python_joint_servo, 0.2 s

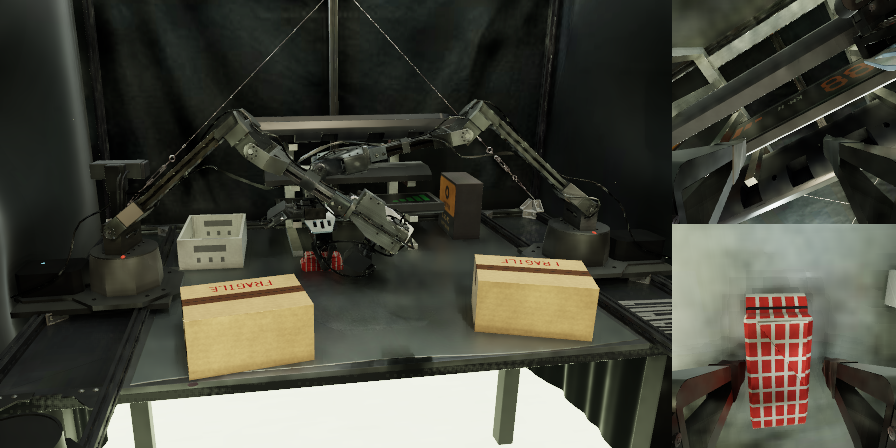R joints -8 49 -36 -9 78 -3, 103 72 17, 13 -3 -99, 99 -3 13, 54. L joints -14 50 -16 83 102 87, 104 -34 142, 100 2 0, -2 87 49, 54. Camera -1068 220 459, 95 -14 -29, -15 -99 0
right.servo_j([-0.142, 0.861, -0.624, -0.160, 1.358, -0.045])
right.gripper.move(0.054)
left.servo_j([-0.244, 0.867, -0.271, 1.452, 1.784, 1.516])
left.gripper.move(0.054)

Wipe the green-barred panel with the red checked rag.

right.servo_j([-0.142, 0.848, -0.614, -0.158, 1.349, -0.046])
